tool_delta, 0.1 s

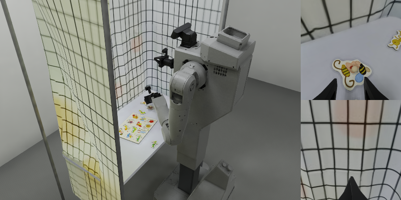R 38 896 1875, -81 2 58, 58 0 81, 0. L -28 1246 1828, -39 58 72, 88 -2 48, 36. Camera 1305, 0 56 83, 100 0 0

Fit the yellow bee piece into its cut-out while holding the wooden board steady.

R500500500 L492503535502492500501
